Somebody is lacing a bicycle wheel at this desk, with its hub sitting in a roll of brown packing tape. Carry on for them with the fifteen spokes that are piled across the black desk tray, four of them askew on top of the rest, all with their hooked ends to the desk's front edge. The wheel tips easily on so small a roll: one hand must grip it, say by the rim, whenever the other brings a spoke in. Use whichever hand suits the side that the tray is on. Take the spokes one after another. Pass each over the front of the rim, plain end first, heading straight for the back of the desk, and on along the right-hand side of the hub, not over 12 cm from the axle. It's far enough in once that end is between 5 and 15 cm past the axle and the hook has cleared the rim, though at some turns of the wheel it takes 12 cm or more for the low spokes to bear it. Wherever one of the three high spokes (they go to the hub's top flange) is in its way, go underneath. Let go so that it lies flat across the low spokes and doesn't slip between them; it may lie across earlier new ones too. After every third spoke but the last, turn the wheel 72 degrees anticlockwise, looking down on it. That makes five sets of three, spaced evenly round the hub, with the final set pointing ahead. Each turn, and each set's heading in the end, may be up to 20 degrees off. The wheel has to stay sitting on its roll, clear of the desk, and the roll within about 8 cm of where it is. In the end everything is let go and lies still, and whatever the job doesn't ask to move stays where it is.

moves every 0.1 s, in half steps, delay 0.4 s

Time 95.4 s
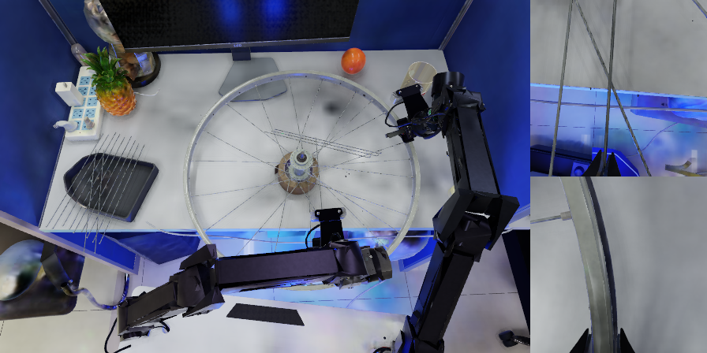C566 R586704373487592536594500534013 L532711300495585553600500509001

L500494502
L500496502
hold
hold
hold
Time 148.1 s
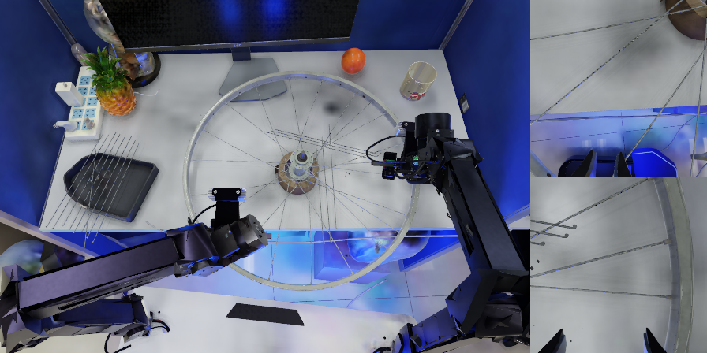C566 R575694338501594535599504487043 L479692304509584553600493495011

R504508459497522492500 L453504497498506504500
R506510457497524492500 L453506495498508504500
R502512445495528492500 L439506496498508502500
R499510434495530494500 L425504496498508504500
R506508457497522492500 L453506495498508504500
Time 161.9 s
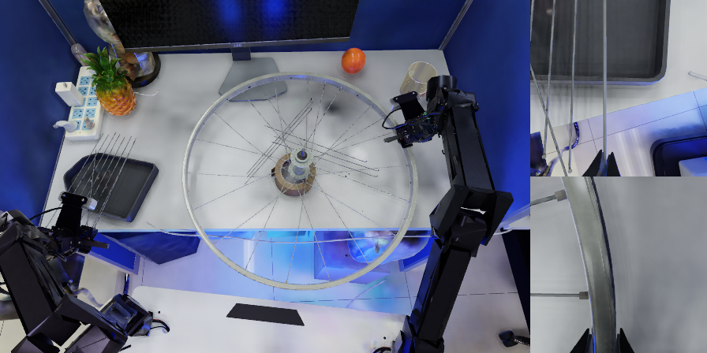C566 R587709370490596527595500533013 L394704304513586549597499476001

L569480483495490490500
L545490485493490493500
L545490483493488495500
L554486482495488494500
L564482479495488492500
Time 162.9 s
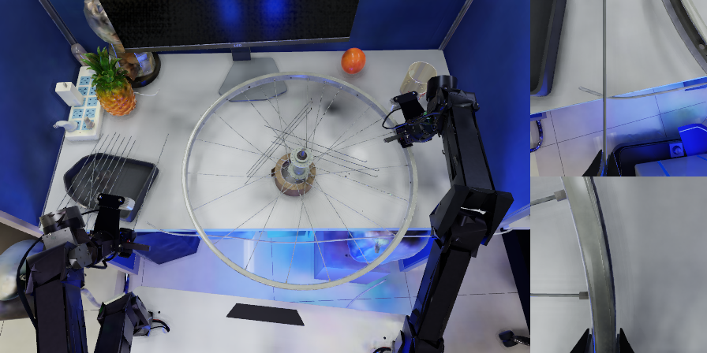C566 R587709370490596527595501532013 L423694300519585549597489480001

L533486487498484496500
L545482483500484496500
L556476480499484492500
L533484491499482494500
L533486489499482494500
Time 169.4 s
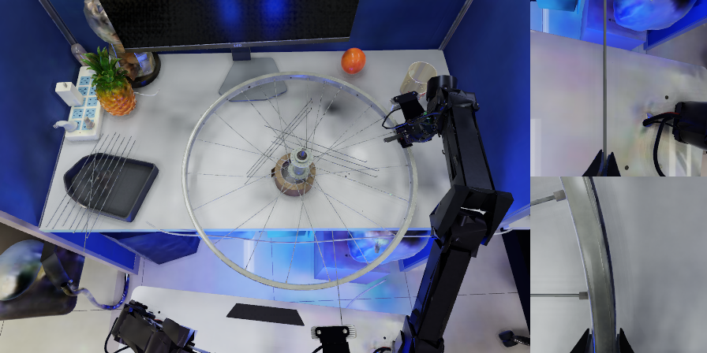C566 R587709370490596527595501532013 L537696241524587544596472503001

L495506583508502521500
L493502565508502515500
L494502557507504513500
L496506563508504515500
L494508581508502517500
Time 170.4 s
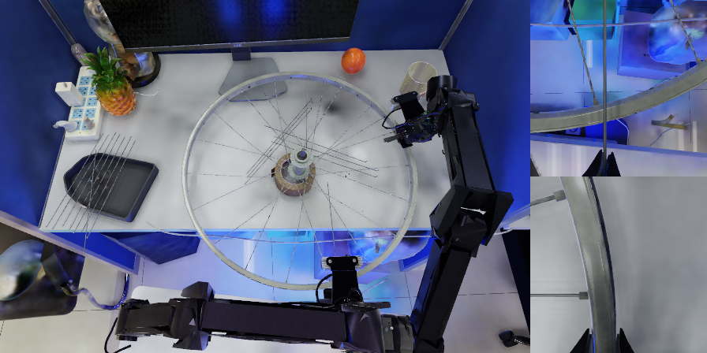C566 R587709370490596527595501532013 L536700271504589545600495502001

L498500562510502503500
L501502568510504503500
L499506585513502505500
L497504567513500505500
L498502562512502503500
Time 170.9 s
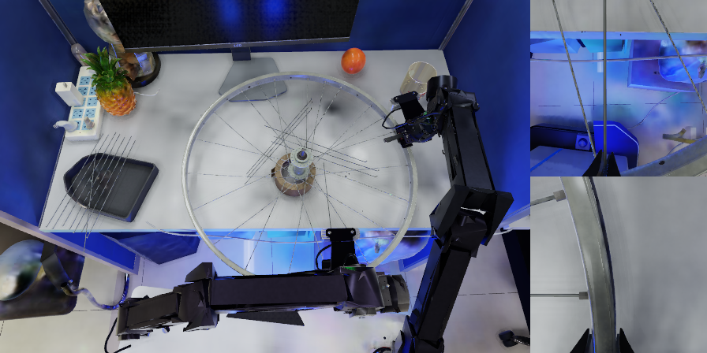C566 R587709370490596527595501532013 L536702285499589546600500502001

L501500564512502501500
L499502570512500501500
L495502565512500503500
L498498542510502503500
L499500532510502501500
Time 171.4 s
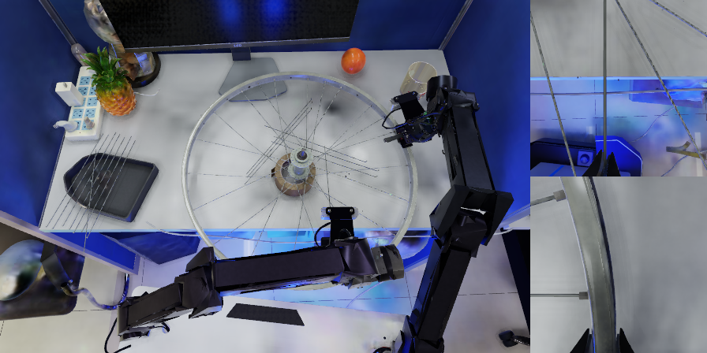C566 R587709370490596527595501532013 L536704298499588548600501501001

L499504528510500501500
L497506528510500501500
L497504528510498503500
L497502526508498503500
L496500524508500501500
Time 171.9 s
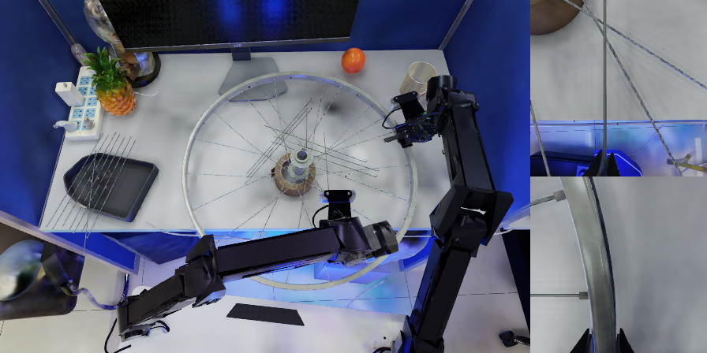C566 R587709370490596527595501532013 L536707308499587550600501500001

L496498524510500501500
L496498523510500501500
L498494516508500501500
L495494513506498501500
L497492510506498501500
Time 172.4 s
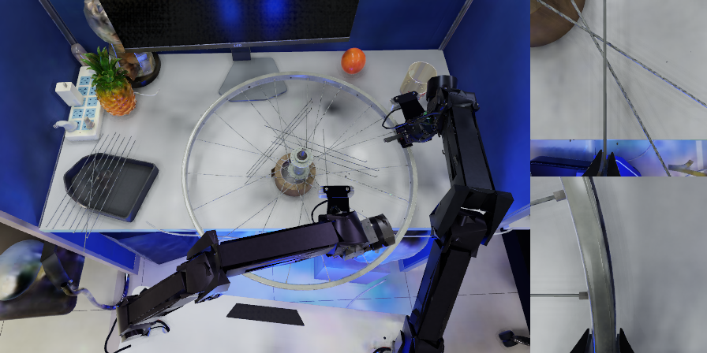C566 R587709370490596527595501532013 L536710312499586551600501500001

L497492508506498501500
L495494507506500501500
L495494507506500501500
L497492506506498501500
L500490504
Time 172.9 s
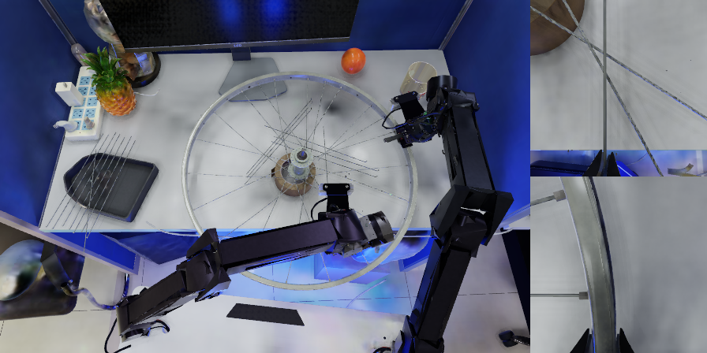C566 R587709370490596527595501532013 L536710314499585552600501500001

L498492504
hold
hold
hold
L500500500500500500514
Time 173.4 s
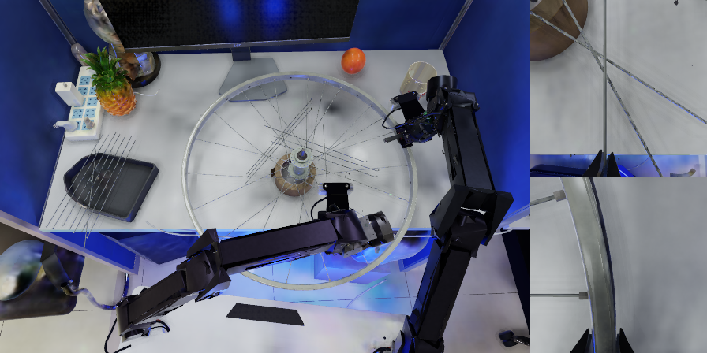C566 R587709370490596527595501532013 L535709315498584554600502500001

L500500500500500500510
L500500500500500500506
hold
hold
hold
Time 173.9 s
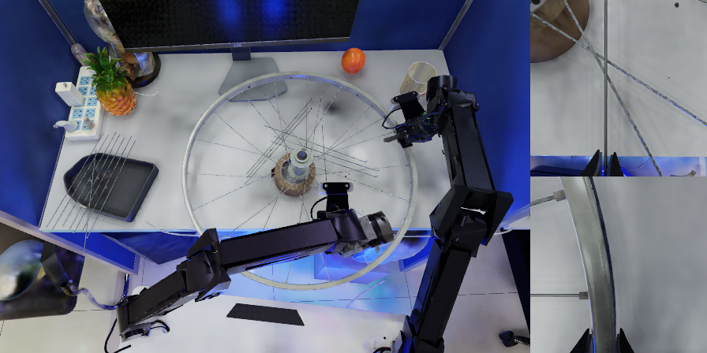C566 R587709370490596527595501532013 L535709315498584554600502501007

L499468492500500496500
L499434486499500492500
L474412481501500488500
L447412473499500488500
L432450481497500494500
L431484489
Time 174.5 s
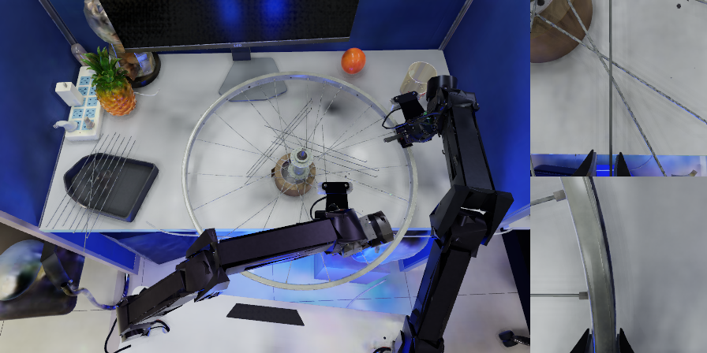C566 R587709370490596527595501532013 L535706314498584554600502501011

L433504491
L461500496
L461498496
L447502493498500498500
L433500495
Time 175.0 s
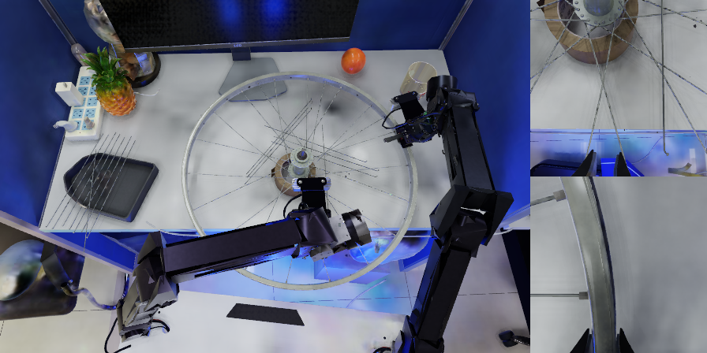C566 R587709370490596527595501532013 L520693310501584555600498502011

L460500498
L459502496
L445504494496502498500
L431500495
L459500496
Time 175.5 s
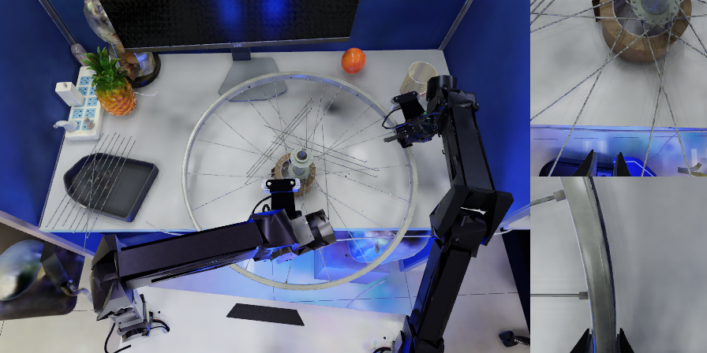C566 R587709370490596527595501532013 L506692309501584555600497503011

L461502494498502500500
L447506493
L431502495496500500500
L457502496
L457504494
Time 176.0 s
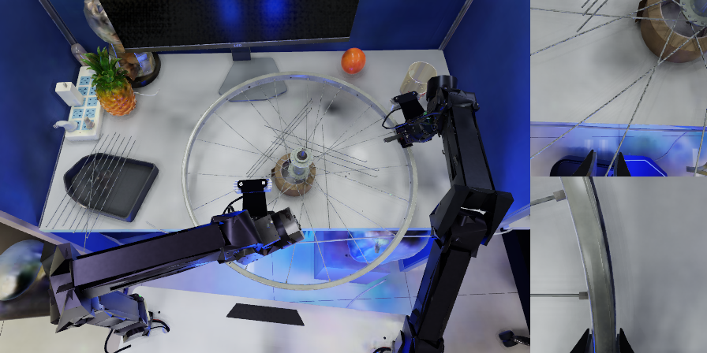C566 R587709370490596527595501532013 L492691308501584554600497504011

L443506492
L431502495498502502500
L459502496
L457504494
L443506492496502500500
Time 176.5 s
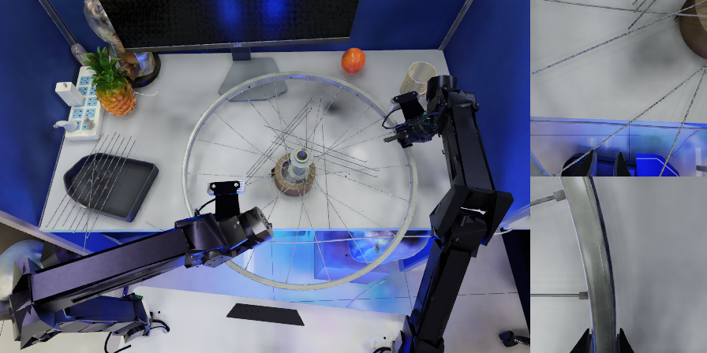C566 R587709370490596527595501532013 L477691307500585553600497505011

L431504493
L457506494
L457506492494504503500
L443508492494502503500
L431506491
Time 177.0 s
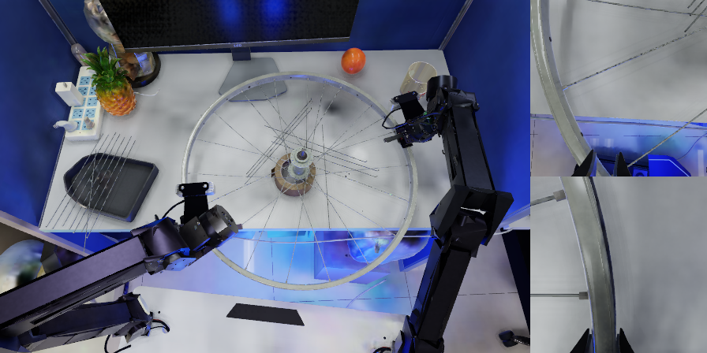C566 R587709370490596527595501532013 L462690306499584554600497506011

L457506492496504502500
L459508492496506502500
L445510492496504500500
L433508493
L461506494496506500500
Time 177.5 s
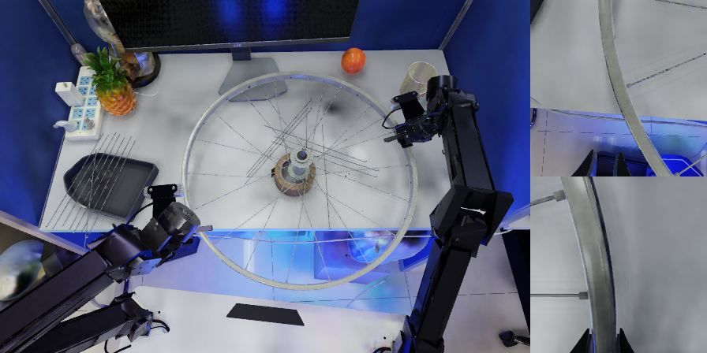C566 R587709370490596527595501532013 L447691305497585553600498508011

L463508494494508503500
L447510493496506500500
L435510491496506500500
L465506494498510500500
L467510495498512500500
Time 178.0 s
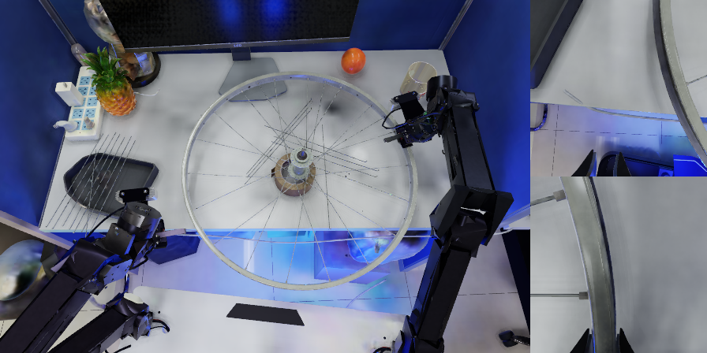C566 R587709370490596527595501532013 L434691303496585552600499510011

L451512493498508498500
L437512494498508498500
L466506500500512498500
L468510499502514498500
L453514497502510498500
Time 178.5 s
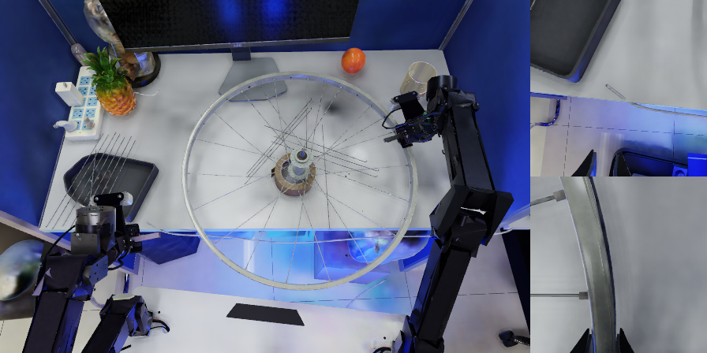C566 R587709370490596527595501532013 L419693301494586551599500512011

L439518496502508498500
L462508504506512499500
L464512502506512499500
L453518497506508499500
L447522495506508499500
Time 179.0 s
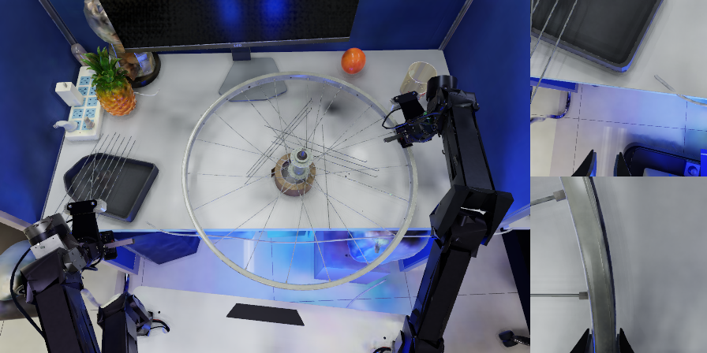C566 R587709370490596527595501532013 L405697297493587548599500514011

L460514500506510499500
L472514503508510499500
L478514502508506499500
L480512504508506499500
L484510506508506499500
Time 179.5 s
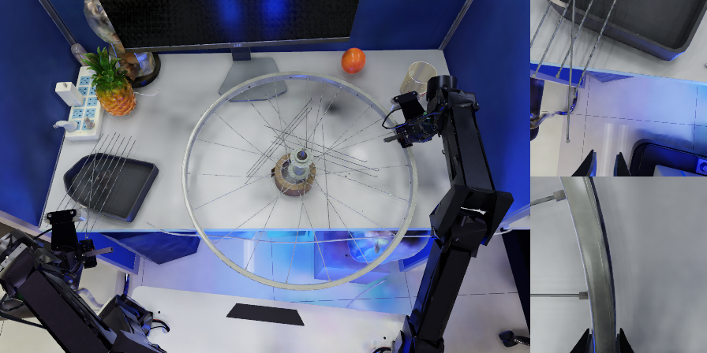C566 R587709370490596527595501532013 L392703293494588547599499513011

L488508505508506499500
L490506505506504499500
L491504507506504499500
L489506507508504499500
L488506505508504499500
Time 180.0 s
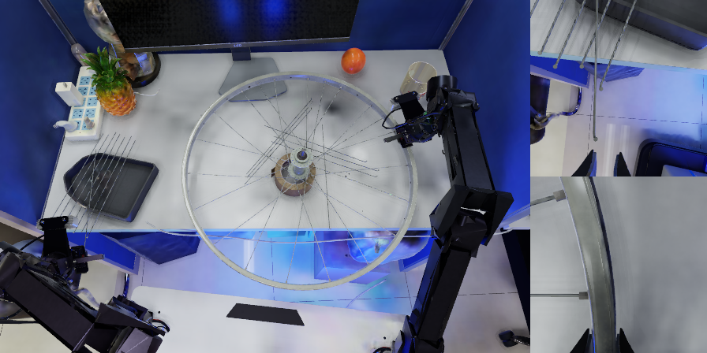C566 R587709370490596527595501532013 L388706291495588547599500512011

L493502509508504499500
L499498512508504497500
L501498512508504497500
L501496512508504497500
L501496512508504499500
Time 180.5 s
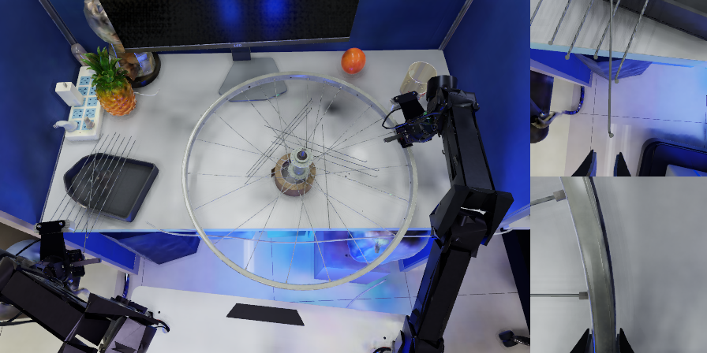C566 R587709370490596527595501532013 L385708290494588547599500512011

L503496512508504499500
L501496508
L500498504
hold
hold
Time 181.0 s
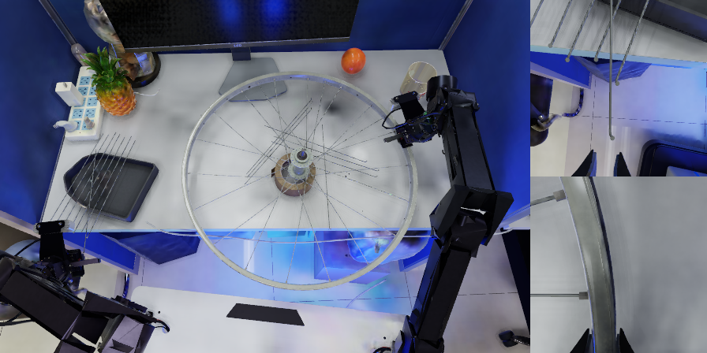C566 R587709370490596527595501532013 L385708291495587549599500511011

hold
L501512508
L499520512
L499524512
L497514506
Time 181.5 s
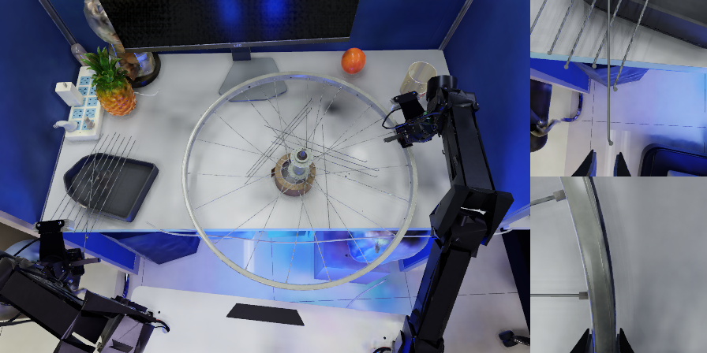C566 R587709370490596527595501532013 L385708291496586550599499510011

L496512502
L496514502
L498516504
L498516504
L496516504
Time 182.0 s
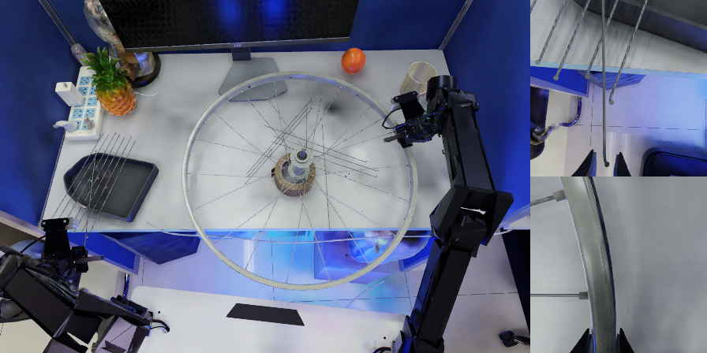C566 R587709370490596527595501532013 L385711294496586551600499509011

L496514502
L496508500
L498504496
L498504496
L500504496
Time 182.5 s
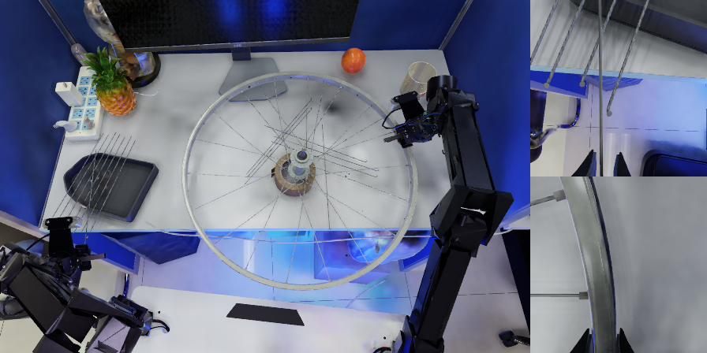C566 R587709370490596527595501532013 L385714295496586551600499509011

L500504496
hold
hold
hold
L500500500498500500489
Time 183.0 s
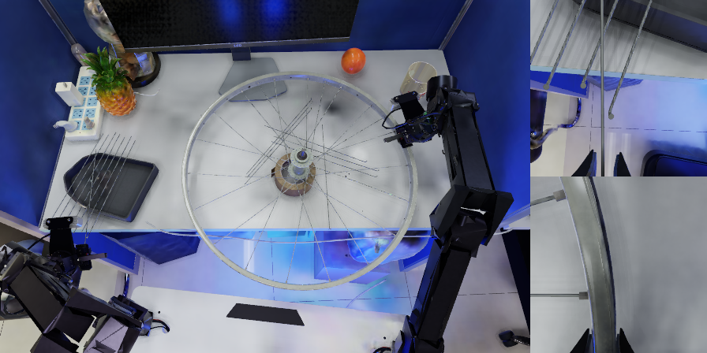C566 R587709370490596527595501532013 L385715295496586551600499509011

L500500500500500500489
hold
hold
hold
hold
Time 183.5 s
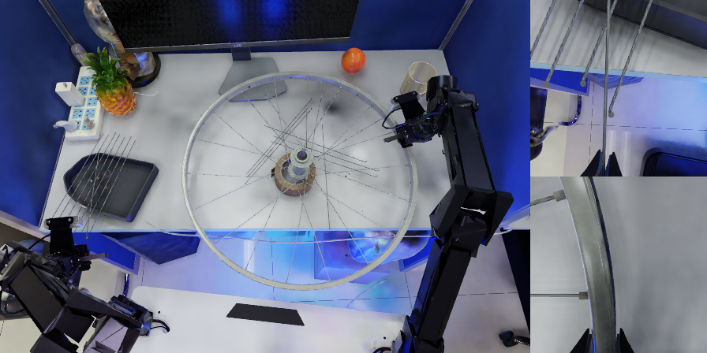C566 R587709370490596527595501532013 L385715295496586550600499510002

L500482500
L500466500
L511448493
L525440485
L523460488
L514486495
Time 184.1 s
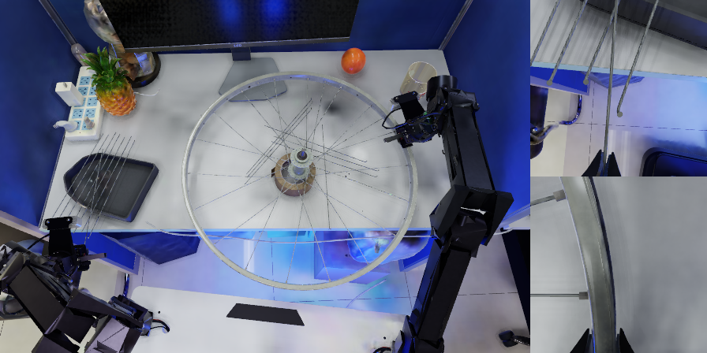C566 R587709370490596527595501532013 L384713295495586550599500510001

L506500499
hold
hold
hold
hold
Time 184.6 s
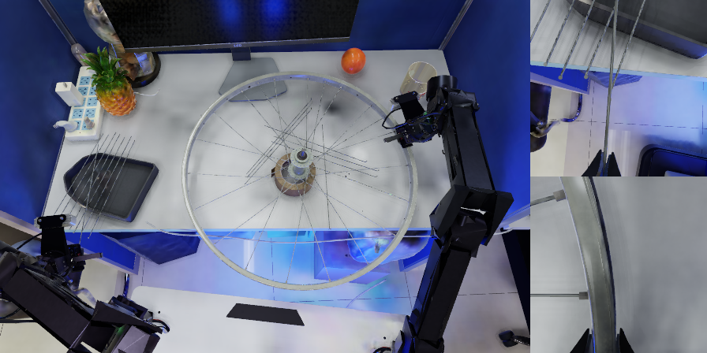C566 R587709370490596527595501532013 L387705293495586550599500511001

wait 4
L528490503500498496499
L559482506499498494499
L552486501497494494499
L552490497495492492499
L562488496495490492499
L572484497497490490499
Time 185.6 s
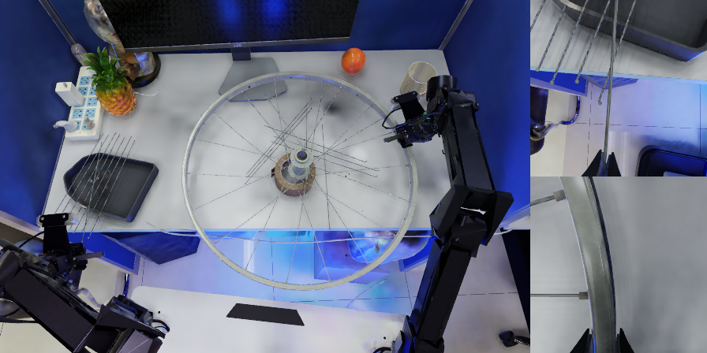C566 R587709370490596527595501532013 L390703294497586551600499509001

L546494495495490492499
L544492493495488492499
L554484494497490494499
L564480495497490492499
L538488496497488494499
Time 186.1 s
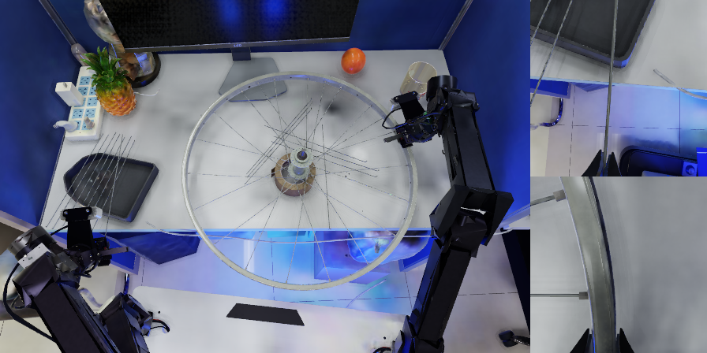C566 R587709370490596527595501532013 L407698295501586551599493509001

L536486494498486496499
L550480495498490496499
L558476494499490494499
L532484497500486496499
L532484497500486496499
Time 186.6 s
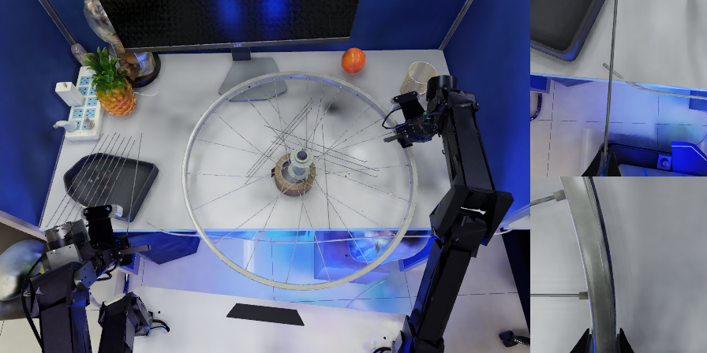C566 R587709370490596527595501532013 L420694295505586550599489509001

L548480493500490496499
L557476492501490494499
L532484499504484496499
L532482495504484496499
L545478489504490496499
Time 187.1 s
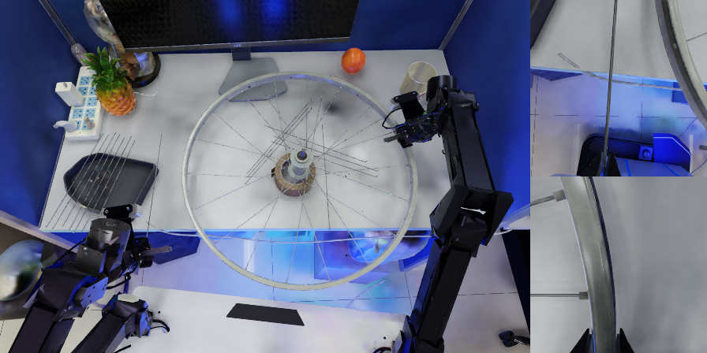C566 R587709370490596527595501532013 L434690292511587548598484507001

L557476486503490494499
L536482494504488496499
L535482492505488493499
L545478483505492493499
L556476478505492491499
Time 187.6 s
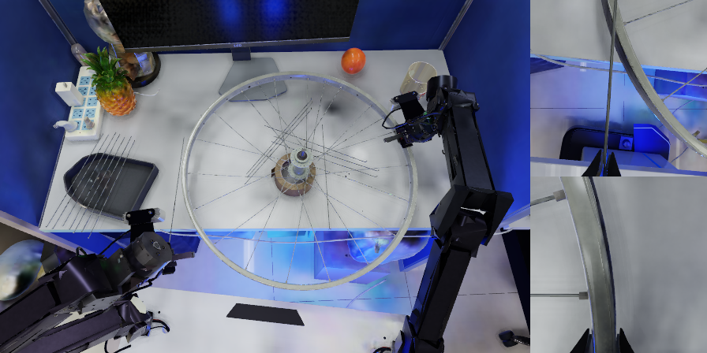C566 R587709370490596527595501532013 L448685288516587546598479507001

L535482490505490493499
L535484486505492493499
L544480475505494493499
L553478468505494489499
L533486485505492493499
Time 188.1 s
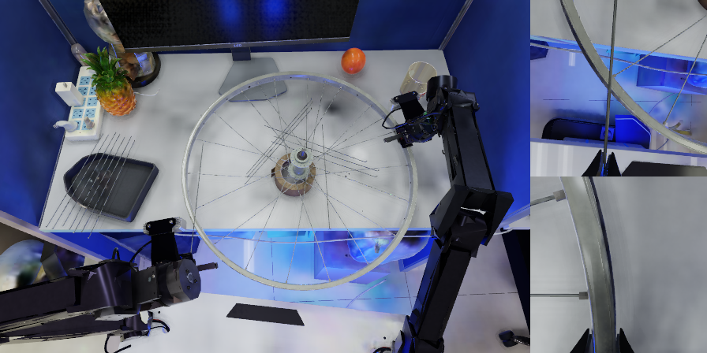C566 R587709370490596527595501532013 L461681282519587545596474508001

L534486482507492491499
L545486473507494491499
L555486464507494489499
L536488480507492491499
L536492480507492489499
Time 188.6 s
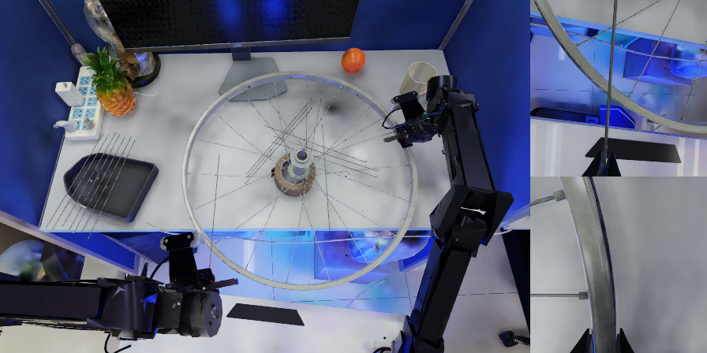C566 R587709370490596527595501532013 L471678274524587544595470509001

L547492471507494487499
L556494460507496487499
L540492478507496489499
L538494478507494489499
L547496469507494487499
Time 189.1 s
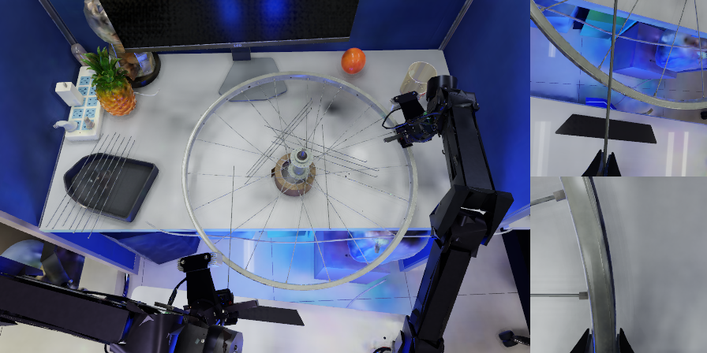C566 R587709370490596527595501532013 L482677264527586544593465510001

L556502458507496485499
L540498476507496487499
L540498476507496487499
L547500467507496487499
L554506454507496487499
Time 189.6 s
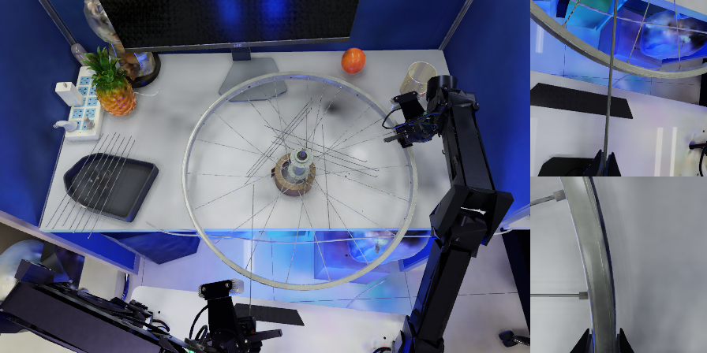C566 R587709370490596527595501532013 L493678253532584544591460510001

L538500474507494489499
L538502476507494487499
L545504467509496487499
L552510454509496485499
L537504472507496487499
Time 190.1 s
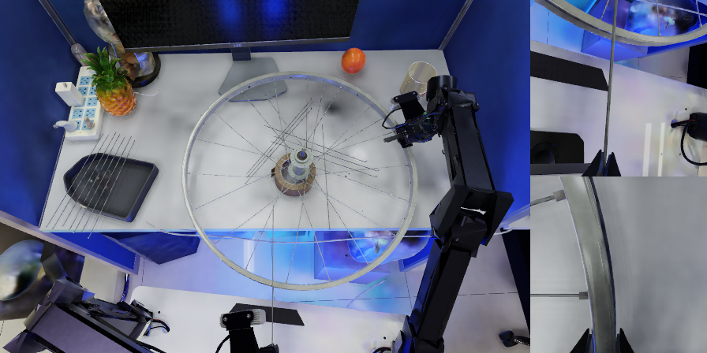C566 R587709370490596527595501532013 L503681242537582544589455510001

L536504474507496487499
L543506465507496487499
L550514455507496487499
L535506472507496487499
L536506474509496487499
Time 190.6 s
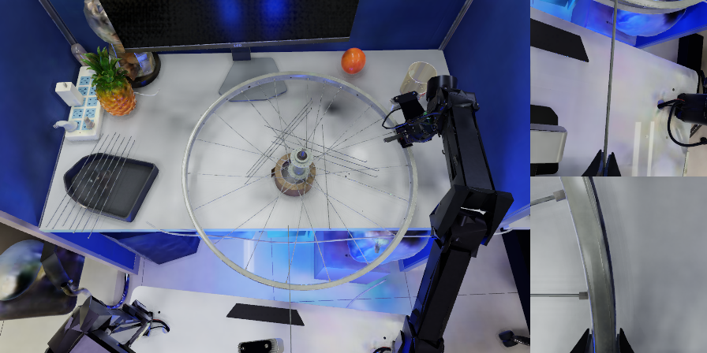C566 R587709370490596527595501532013 L512684232541579545586450510001

L543506465509496485499
L548514455509496485499
L533506470507496489499
L536504474507496487499
L543506467507496487499
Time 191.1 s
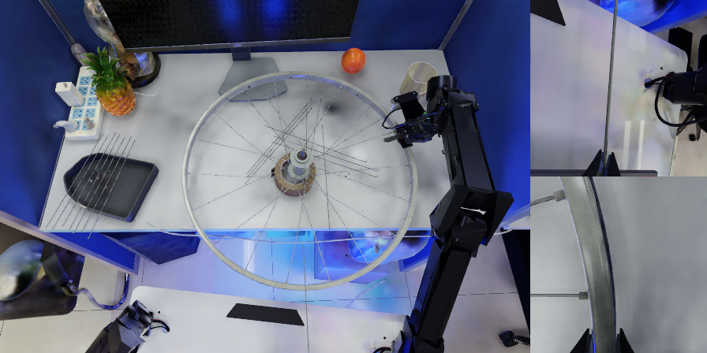C566 R587709370490596527595501532013 L521689221545576546583445510001

L548514457509498487499
L531508473509498489499
L532506477509496489499
L545508471509496489499
L551516465509496491499
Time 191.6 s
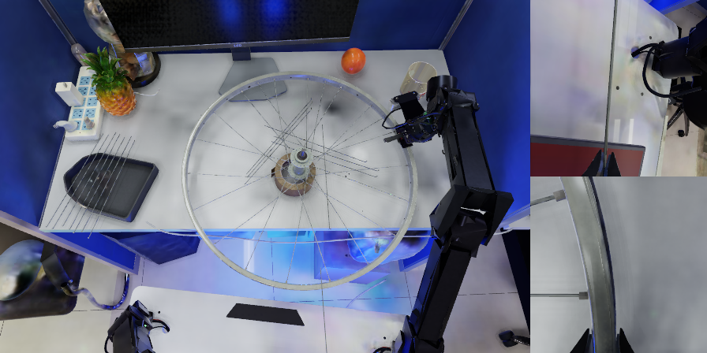C566 R587709370490596527595501532013 L530694210549573547579440510001

L530508483509498493499
L513498531509498505499
L513492569508498517499
L514494579506498521499
L506490580504500522499
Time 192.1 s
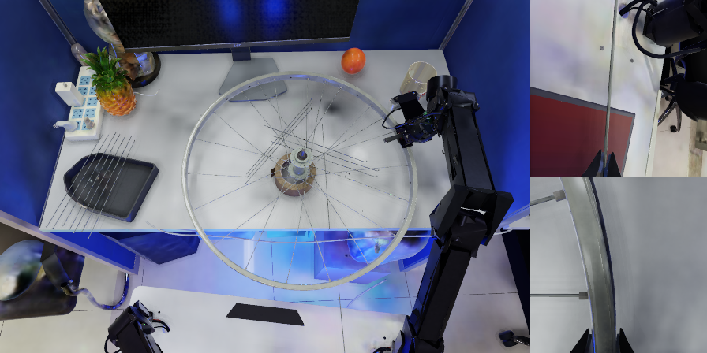C566 R587709370490596527595501532013 L540700199552571548577437510001

L498488577504502522499
L496486581504502524499
L498488559506502516499
L496490561505502514499
L495486567504502516499
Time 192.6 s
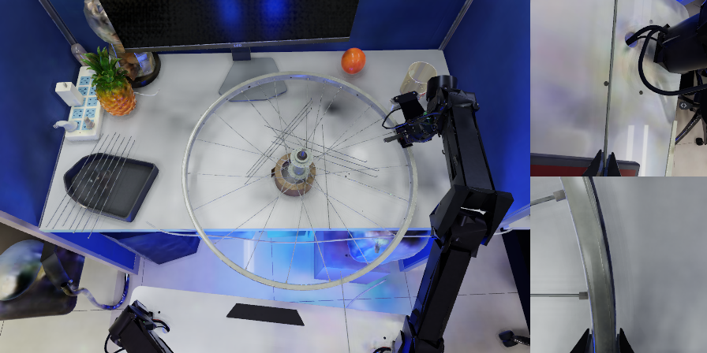C566 R587709370490596527595501532013 L542702212540578549586450510001

L496486583504502518499
L497488565505500512499
L496488559505502514499
L494490563506504517499
L495490585506502519499
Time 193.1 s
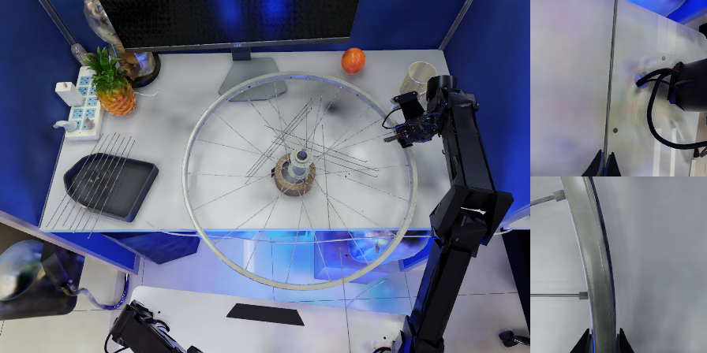C566 R587709370490596527595501532013 L542702226527584547593464510001

L495496565505500514499
L496496559505502514499
L496496563506504516499
L495498585506502517499
L495498565507500513499
